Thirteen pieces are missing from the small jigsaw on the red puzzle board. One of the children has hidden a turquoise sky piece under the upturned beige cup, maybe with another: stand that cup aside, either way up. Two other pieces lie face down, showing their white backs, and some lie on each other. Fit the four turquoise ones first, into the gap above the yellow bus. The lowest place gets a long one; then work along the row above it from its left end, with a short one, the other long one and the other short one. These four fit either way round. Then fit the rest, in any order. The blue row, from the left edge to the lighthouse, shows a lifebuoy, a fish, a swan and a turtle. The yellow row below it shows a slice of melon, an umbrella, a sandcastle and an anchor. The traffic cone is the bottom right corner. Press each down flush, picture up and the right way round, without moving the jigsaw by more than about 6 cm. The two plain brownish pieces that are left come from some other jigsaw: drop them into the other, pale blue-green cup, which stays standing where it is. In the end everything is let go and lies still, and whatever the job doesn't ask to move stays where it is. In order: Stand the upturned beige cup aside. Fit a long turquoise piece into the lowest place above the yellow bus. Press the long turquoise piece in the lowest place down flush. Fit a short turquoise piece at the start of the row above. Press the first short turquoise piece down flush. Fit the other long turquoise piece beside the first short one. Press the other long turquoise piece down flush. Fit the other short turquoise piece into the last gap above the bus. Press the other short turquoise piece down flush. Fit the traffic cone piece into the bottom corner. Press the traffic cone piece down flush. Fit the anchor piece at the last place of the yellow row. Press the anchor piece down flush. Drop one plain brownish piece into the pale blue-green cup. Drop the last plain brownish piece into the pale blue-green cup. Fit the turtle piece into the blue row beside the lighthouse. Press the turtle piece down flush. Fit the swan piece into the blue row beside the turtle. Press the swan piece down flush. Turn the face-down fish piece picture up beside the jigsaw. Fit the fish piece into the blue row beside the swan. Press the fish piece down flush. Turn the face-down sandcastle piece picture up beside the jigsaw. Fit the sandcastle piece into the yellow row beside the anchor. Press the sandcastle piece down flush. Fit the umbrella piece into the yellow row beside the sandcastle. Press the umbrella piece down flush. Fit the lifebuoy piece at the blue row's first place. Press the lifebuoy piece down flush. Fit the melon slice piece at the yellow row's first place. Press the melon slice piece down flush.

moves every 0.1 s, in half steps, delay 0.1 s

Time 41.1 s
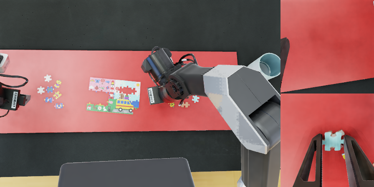C578 R535710289500600508598499519024 L429694286505596527599500484095

R498484500
R498484500
R498484502
R497484505
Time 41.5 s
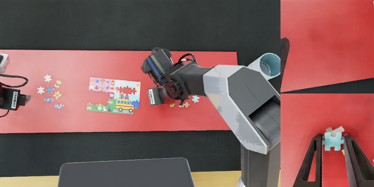C578 R535709288501600506598498519024 L429694286505596527599499484095

R496486507
R496486507
R496486507
R496488507
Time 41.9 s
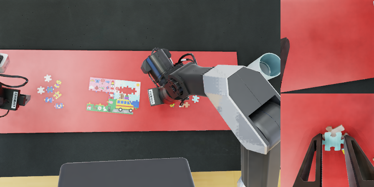C578 R535709288501600505598498519024 L429694286505596527599499484095

R497488505
R499494504
R500496502
hold
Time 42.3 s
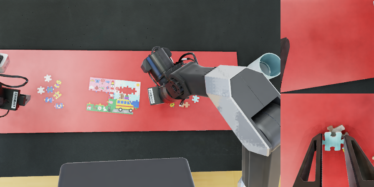C578 R534708289500600507598499519024 L429694286505596527599499484095

hold
R487494501500504500500
R474486505500508500500
R430490512500518500500
R396500519500530500500
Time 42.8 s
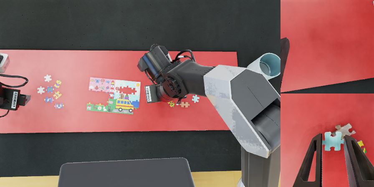C578 R531705290500600507599499512024 L429694286505596527599499484095

R386510517500526500500
R397510513498522500500
R432510510500512500500
R461514508
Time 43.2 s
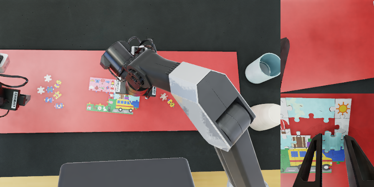C578 R511705293500600507600500493024 L429694286505596527599499484095

R481518504
R480520506
R485516501
R492512498
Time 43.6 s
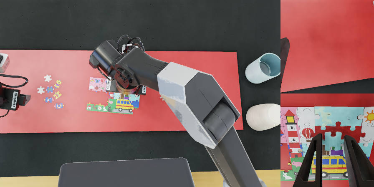C578 R506707294500600507600501492024 L429694286505596527599499484095

R498508500
R500506500
R502506498
R502506498
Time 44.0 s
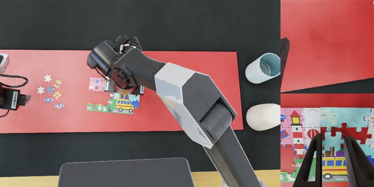C578 R505707294500600507600501492024 L429694286505596527599499484095

R502506498
R502506498
R500504498
hold
hold
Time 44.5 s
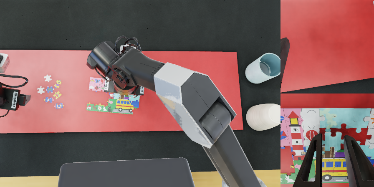C578 R505708294501600507600500492024 L429694286505596527599499484095

hold
R507496497
R513492497
R511494498
R503490503
R495498505
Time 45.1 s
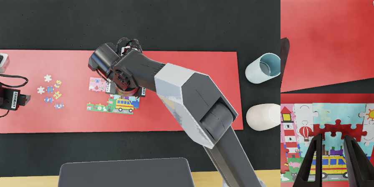C578 R506708293501600506600499492024 L429694286505596527599499484095

R489504506
R486506507
R487508505
R491506502
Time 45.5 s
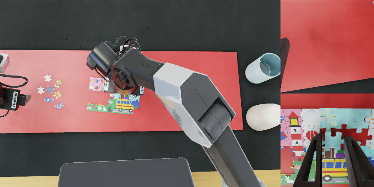C578 R505709294501600507600500492024 L429694286505596527599499484095

R496500501
hold
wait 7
R500494500
R500488500
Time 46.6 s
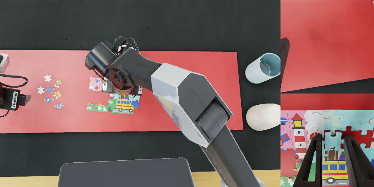C578 R504709294501600507600499492024 L429694286505596527599499484095

R509490498
R519492498
R517494497
R510498500
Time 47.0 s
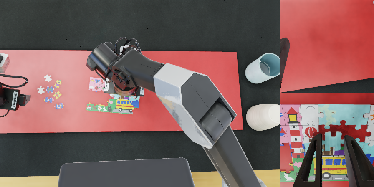C578 R506708293501600507600499492024 L429694286505596527599499484095

R497504503
R491508504
R487508505
R487512503
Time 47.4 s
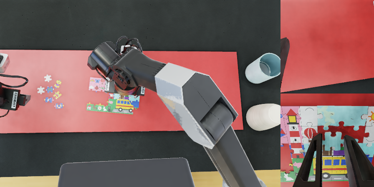C578 R505708294501600507600500492024 L429694286505596527599499484095

R491508502
R496506499
hold
hold
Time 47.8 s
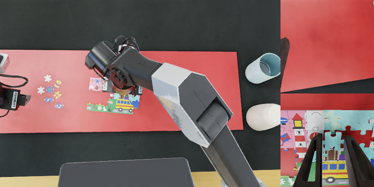C578 R504709294501600507600500492024 L429694286505596527599499484095

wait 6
R500500500500500500514
hold
R500500500500500500496
R500500500500500500492
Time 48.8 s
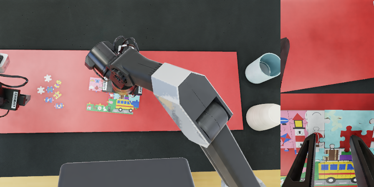C578 R504709294501600507600500492034 L429694286505596527599499484095

hold
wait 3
R500498502
R500496502
R500494502
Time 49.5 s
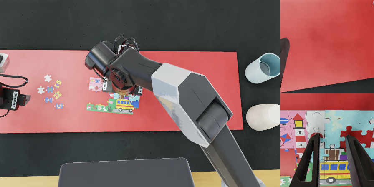C578 R504709294501600507600500492028 L429694286505596527599499484095

R500494502502500502500
R500496502
hold
R500494500
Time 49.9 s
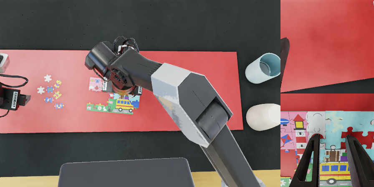C578 R504709294500600507600500492028 L429694286505596527599499484095

R500492502
R500494502
R500496500
hold
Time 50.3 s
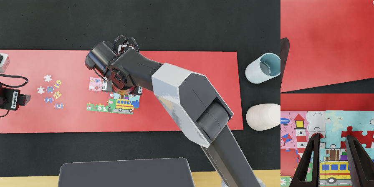C578 R504709294500600508600501492028 L429694286505596527599499484095

hold
hold
hold
R503500505500500500478
R506500509500500500478
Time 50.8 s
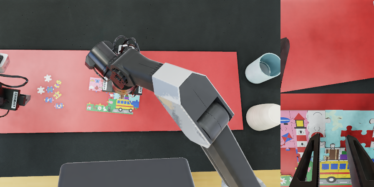C578 R504708294500600508600501492022 L429694286505596527599499484095

R505506507498500498489
R505512503
R502514498497500497500
R505518497
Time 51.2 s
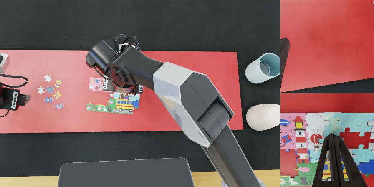C578 R504708295500600508600500493002 L429694286505596527599499484095

R504514499
R502508500
R502504502
R502502502
hold
R502502502
R502504502
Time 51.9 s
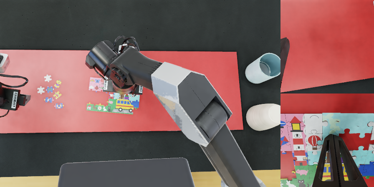C578 R505709294501600507600499493002 L429694286505596527599499484095

R502504502
R502504500
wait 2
R500500502
hold
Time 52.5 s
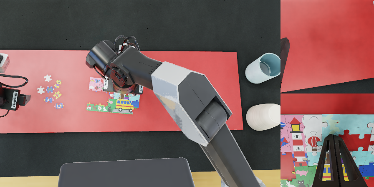C578 R505710295501600506600499493002 L429694286505596527599499484095

R499494504502500500500
R499490504503500503500
R496478507505502505500
R496468511507502506500
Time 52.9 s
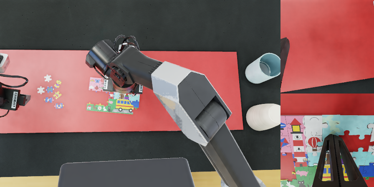C578 R505709295501600507600499493002 L429694286505596527599499484095

R496472507505500505500
R497484503
R500492502
R500496500
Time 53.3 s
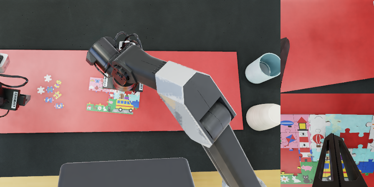C578 R504706296499600509600502492002 L429694286505596527599499484095

R500496500
R500496500
R500494500
R500496500
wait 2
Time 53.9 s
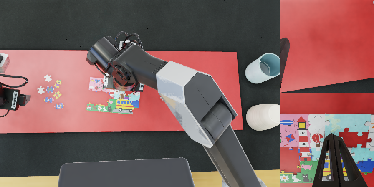C578 R504706296499600509600502492002 L429694286505596527599499484095

R512500503498510500533
R525500507498518500533
R570500519494546499521
R608500529490570500500
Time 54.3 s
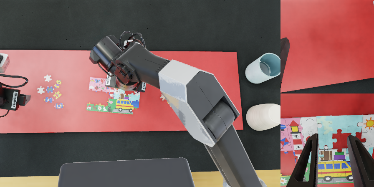C578 R508706297500600508598502482032 L429694286505596527599499484095

R629504538490578500500
R629508538489580502500
R591508524491554502500
R556506514496530501500
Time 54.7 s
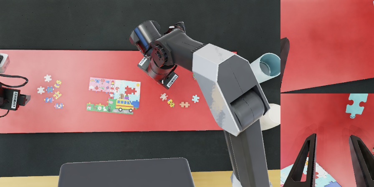C578 R530707303501600501576500436034 L429694286505596527599499484095

R517502506500514502500
R506502501
hold
hold
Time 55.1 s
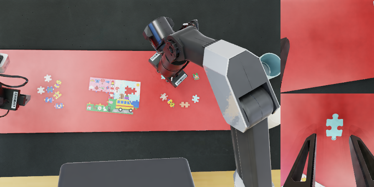C578 R535708305501600500570499429034 L429694286505596527599499484095

hold
hold
R504504499500500500488
R506508499500500500488
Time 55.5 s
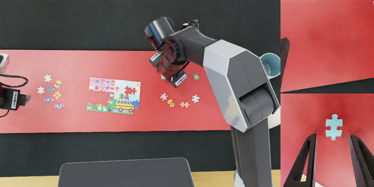C578 R535708305500600500570500429032 L429694286505596527599499484095

R504514499500500500493
R502516498
R500514498
R502512498
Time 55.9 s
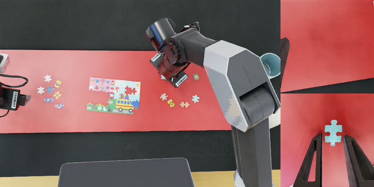C578 R535709305500600501569501428023 L429694286505596527599499484095

R500508498
R501508496
R501508496
R500506498
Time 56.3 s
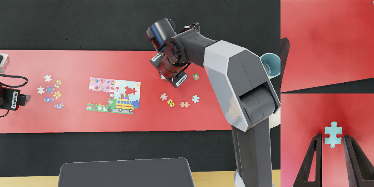C578 R536710305500600501569501428023 L429694286505596527599499484095

R500506498
R500506498
R500504498
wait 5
R500502500498500498495
R500502500498500498495
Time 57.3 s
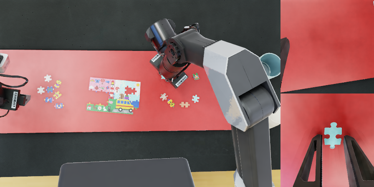C578 R536710305500600501570500428023 L429694286505596527599499484095

R500504498500500500495
R500502500500500500495
R498502500500500500495
R498502502500500500495
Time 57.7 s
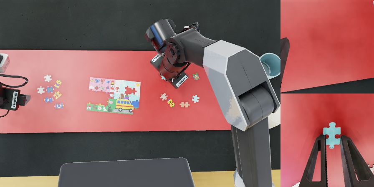C578 R536710304501600500570499428016 L429694286505596527599499484095

R498502502500500500495
R498502502500502500495
R498502502500500500495
R500504500500500500495
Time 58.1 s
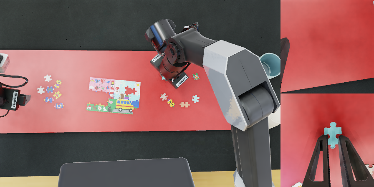C578 R536710304501600500570499428014 L429694286505596527599499484095

R500498500500500500508
R498494502
R498490502
R500486500
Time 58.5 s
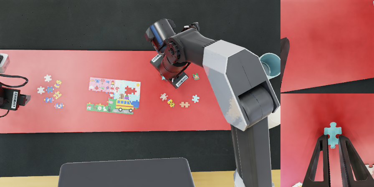C578 R536710304501600499570499428014 L429694286505596527599499484095

R500484500
R500482502
R500484502
R500484502
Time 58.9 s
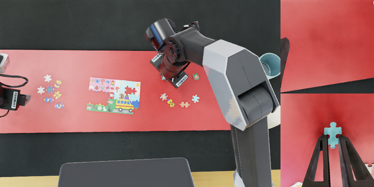C578 R536710304501600499570498428014 L429694286505596527599499484095

R500486502
R500486502
R500486502
R500488502
R500490502
R500492502
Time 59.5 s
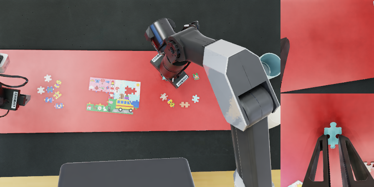C578 R536709304501600499570498428014 L429694286505596527599499484095

R500496500
hold
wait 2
R491492494500494500500
R484484490500486500500
